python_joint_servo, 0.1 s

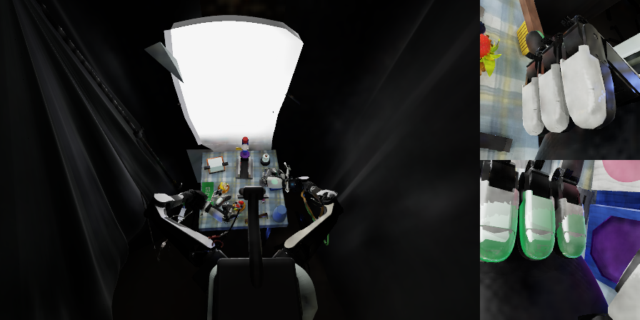R joints -50 -72 96 -64 63 -94, 531 -165 33, 60 10 -79, 16 -99 0, 73, tips 46 127 71, 58 32 86, 27 85 -5, 45 78 -12, 57 80 -32. L joints 52 -63 71 -90 83 -69, 296 63 86, 38 -65 -66, -86 -51 0, 89, tips 31 -132 75, 37 -17 85, 18 -76 6, 34 -76 -8, 49 -75 -21. Camera -171 38 1256, 55 -1 -84, -1 -100 0
right.servo_j([-0.878, -1.265, 1.673, -1.125, 1.094, -1.642])
right.gripper.move(0.073)
right.move_thumb(0.046, 0.127, 0.071)
right.move_index(0.058, 0.032, 0.086)
right.move_middle(0.027, 0.085, -0.005)
right.move_ring(0.045, 0.078, -0.012)
right.move_little(0.057, 0.080, -0.032)
left.servo_j([0.908, -1.105, 1.237, -1.563, 1.450, -1.198])
left.gripper.move(0.089)
left.move_thumb(0.031, -0.132, 0.075)
left.move_index(0.037, -0.017, 0.085)
left.move_middle(0.018, -0.076, 0.006)
left.move_ring(0.034, -0.076, -0.008)
left.move_little(0.049, -0.075, -0.021)

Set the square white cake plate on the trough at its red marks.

right.servo_j([-0.881, -1.263, 1.681, -1.115, 1.093, -1.659])
right.gripper.move(0.081)
right.move_thumb(0.046, 0.128, 0.071)
left.gripper.move(0.095)
left.move_index(0.037, -0.018, 0.085)
